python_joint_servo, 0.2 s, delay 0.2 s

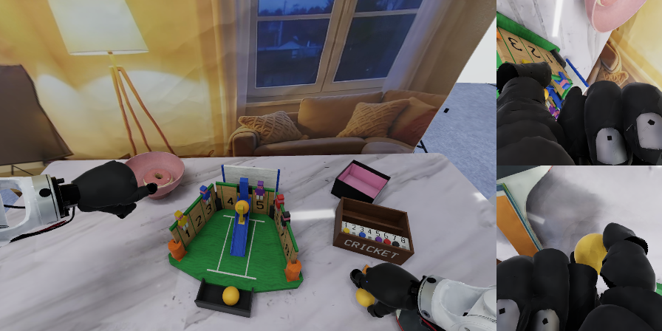R joints -73 -13 24 -107 -28 2 2, 331 -280 28, -19 17 -97, -98 0 19, 35, tips -59 -107 192, -48 -153 203, -50 -116 104, -25 -109 113, -14 -106 107. L joints 65 -15 -47 -107 63 -22 7, 474 238 227, 30 -18 -94, 72 -60 35, 30, tips -23 119 209, -9 146 209, -23 116 122, -2 109 119, 11 106 111. Camera 164 -9 619, 72 1 -69, 0 -100 -2
right.servo_j([-1.267, -0.219, 0.427, -1.862, -0.492, 0.036, 0.034])
right.gripper.move(0.035)
right.move_thumb(-0.059, -0.107, 0.192)
right.move_index(-0.048, -0.153, 0.203)
right.move_middle(-0.050, -0.116, 0.104)
right.move_ring(-0.025, -0.109, 0.113)
right.move_little(-0.014, -0.106, 0.107)
left.servo_j([1.126, -0.258, -0.813, -1.863, 1.094, -0.383, 0.124])
left.gripper.move(0.030)
left.move_thumb(-0.023, 0.119, 0.209)
left.move_index(-0.009, 0.146, 0.209)
left.move_middle(-0.023, 0.116, 0.122)
left.move_ring(-0.002, 0.109, 0.119)
left.move_little(0.011, 0.106, 0.111)

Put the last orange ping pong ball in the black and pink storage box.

right.servo_j([-1.143, -0.164, 0.532, -1.946, -0.439, 0.089, 0.219])
right.gripper.move(0.000)
left.gripper.move(0.032)
left.move_thumb(-0.022, 0.119, 0.208)
